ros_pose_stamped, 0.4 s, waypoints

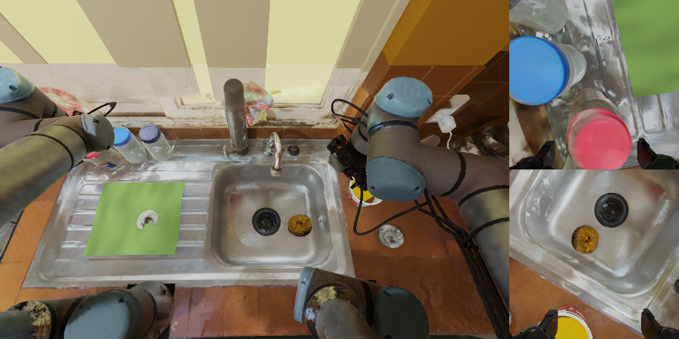R 345 -260 178, 3 -5 -100, 87 50 0, 88. L 467 535 138, 16 18 -97, -96 26 -11, 88. Camera 75 3 754, 44 -2 -90, -1 -100 1
right_pose: {position: {x: 0.3446, y: -0.2597, z: 0.1785}, orientation: {x: 0.499, y: 0.866, z: -0.013, w: 0.025}}
right_gripper: {position: 0.0876}
left_pose: {position: {x: 0.4670, y: 0.5350, z: 0.1376}, orientation: {x: -0.608, y: 0.784, z: 0.024, w: 0.122}}
left_gripper: {position: 0.0875}

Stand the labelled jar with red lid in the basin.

right_pose: {position: {x: 0.3446, y: -0.2597, z: 0.1784}, orientation: {x: 0.499, y: 0.866, z: -0.013, w: 0.024}}
left_pose: {position: {x: 0.4686, y: 0.5342, z: 0.1145}, orientation: {x: -0.607, y: 0.783, z: 0.003, w: 0.139}}
left_gripper: {position: 0.0876}
